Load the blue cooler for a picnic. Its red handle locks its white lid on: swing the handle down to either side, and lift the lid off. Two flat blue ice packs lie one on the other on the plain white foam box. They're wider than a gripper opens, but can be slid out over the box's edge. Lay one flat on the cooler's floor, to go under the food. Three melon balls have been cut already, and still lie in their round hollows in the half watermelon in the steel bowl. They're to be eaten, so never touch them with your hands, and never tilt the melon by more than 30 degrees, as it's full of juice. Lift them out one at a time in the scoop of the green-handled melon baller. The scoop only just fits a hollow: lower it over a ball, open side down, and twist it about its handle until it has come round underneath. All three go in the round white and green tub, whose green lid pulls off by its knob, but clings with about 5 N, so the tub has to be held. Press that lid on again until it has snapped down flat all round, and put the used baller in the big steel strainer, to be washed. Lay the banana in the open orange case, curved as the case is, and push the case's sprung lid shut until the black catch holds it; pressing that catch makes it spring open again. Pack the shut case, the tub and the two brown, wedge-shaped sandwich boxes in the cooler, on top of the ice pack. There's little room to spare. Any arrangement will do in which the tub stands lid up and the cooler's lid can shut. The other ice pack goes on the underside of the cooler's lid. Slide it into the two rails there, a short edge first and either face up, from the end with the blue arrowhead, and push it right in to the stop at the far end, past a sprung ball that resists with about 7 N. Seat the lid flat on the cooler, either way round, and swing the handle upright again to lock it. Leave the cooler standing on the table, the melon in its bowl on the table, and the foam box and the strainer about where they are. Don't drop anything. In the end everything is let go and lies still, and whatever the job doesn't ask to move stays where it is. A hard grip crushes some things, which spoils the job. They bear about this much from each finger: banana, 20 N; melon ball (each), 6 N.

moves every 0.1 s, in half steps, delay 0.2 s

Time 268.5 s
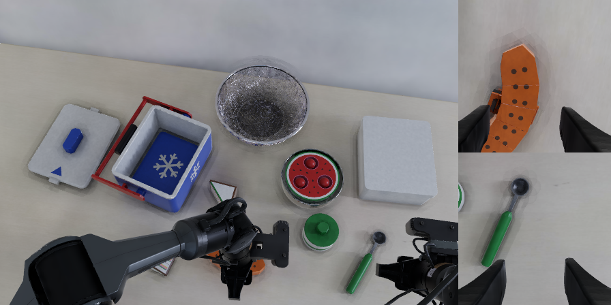C563 R577710296505595532599500484046 L501728302510599499497499400056

L512484502501498494500
L510484502501498494500
L510486502
L509490503
L505494503
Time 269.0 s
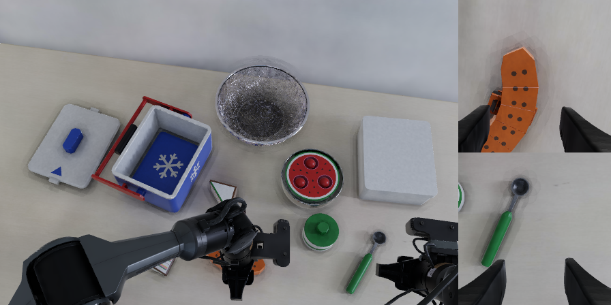C563 R577710296505595532599500484046 L502727302512599499498499400056

L502498502
hold
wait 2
L505518505500498498500
L508536511499496496500
L505534509
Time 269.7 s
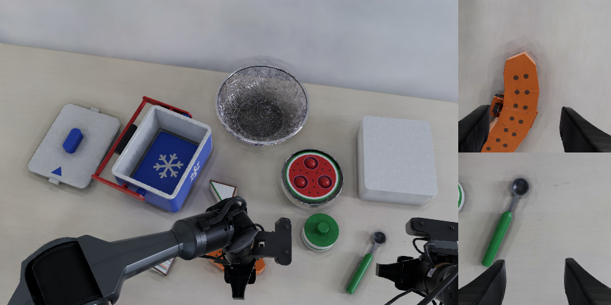C563 R577710296505595532599500484046 L503726302513599500499500400056

L501542506
L496546501499498504500
L494548499
L492540499
L491534497
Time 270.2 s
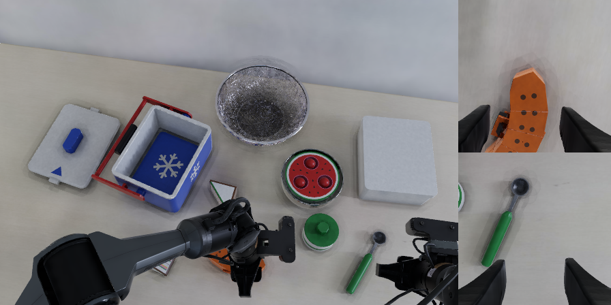C563 R577710296505595532599500484046 L507732304517599501501501400056

L491532495
L489532496
L489534494
L491534493
L491532491
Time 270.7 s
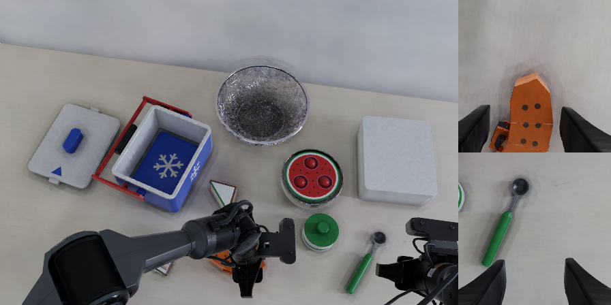C563 R577710296505595532599500484046 L507735305517599501501501400056

L491526491
L489520492
L488516490
L488516490
L488516490497502505494
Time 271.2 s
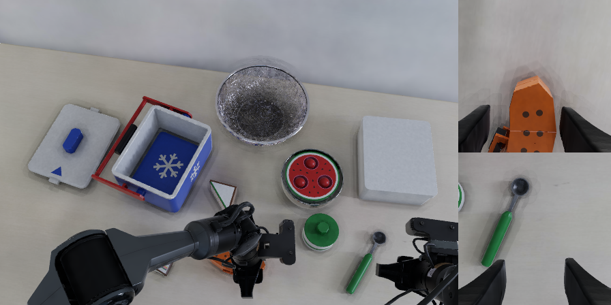C563 R577710296505595532599500484046 L507737305517599502502501400056

L488516490497502505494
L491514491496502503488
L495508495498502502488
L498504498500502500488
L500500500500502500488
L500500500500502500488
